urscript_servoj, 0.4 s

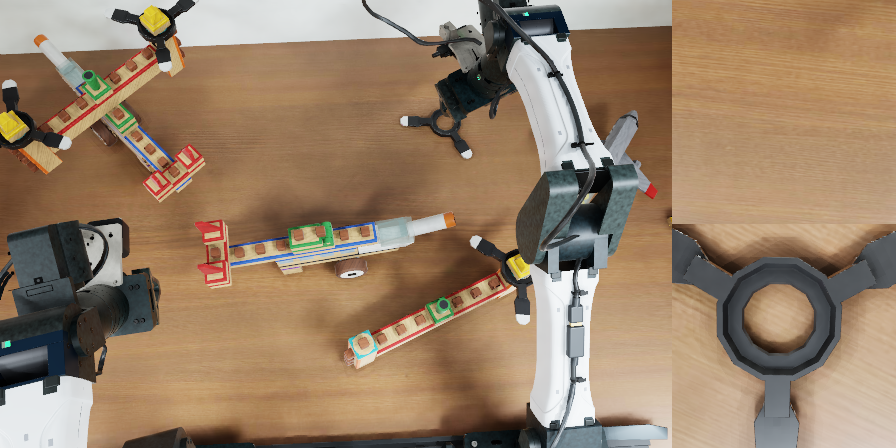R joints 2 145 141 -71 -5 -22, 545 -208 108, 24 10 -97, 43 -90 1, 81. L joints 11 55 55 -65 2 5, 216 282 208, 42 5 -91, 11 -99 0, 55. Camera 30 27 893, 36 -1 -93, -5 -100 -1
servoj([0.0418, 2.5276, 2.4559, -1.2464, -0.0793, -0.3813]) # right
rq_move(39) # right
servoj([0.1879, 0.9647, 0.9603, -1.1267, 0.0268, 0.0902]) # left
rq_move(108) # left

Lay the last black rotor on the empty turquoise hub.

servoj([0.0509, 2.6043, 2.5238, -1.2387, -0.0921, -0.3662]) # right
rq_move(37) # right
rq_move(107) # left
